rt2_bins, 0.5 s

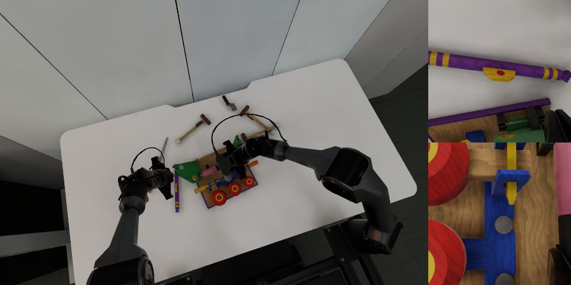R 361 18 56, 10 46 -88, 98 11 17, 23. L 378 221 94, 16 -26 -95, 99 6 15, 0. Camera 197 119 916, 29 -10 -95, -33 -94 0

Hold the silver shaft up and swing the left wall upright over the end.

0 127 128 128 128 129 126 255 129 121 128 128 128 127 255
